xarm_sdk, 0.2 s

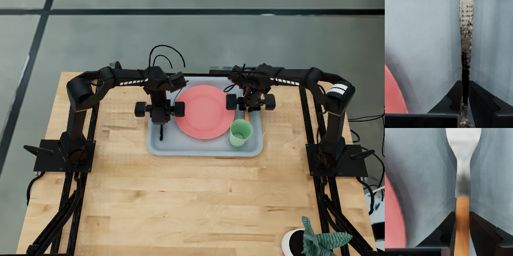R 210 -186 27, 0 0 -100, 2 -100 0, 12. L 162 157 27, -21 0 -98, -2 100 0, 5. Camera -318 30 1043, 40 0 -92, 2 -100 0
right.set_servo_cartesian([210.1, -186.0, 27.1, -179.7, 0.1, 1.0])
right.set_gripper_position(123)
left.set_servo_cartesian([161.5, 156.5, 26.9, 179.9, -12.4, -178.7])
left.set_gripper_position(58)

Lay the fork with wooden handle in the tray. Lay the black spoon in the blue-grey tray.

right.set_servo_cartesian([210.7, -183.4, 22.8, -179.6, 0.0, 0.4])
right.set_gripper_position(0)
left.set_servo_cartesian([164.7, 155.6, 23.4, 180.5, -12.4, -179.6])
left.set_gripper_position(0)
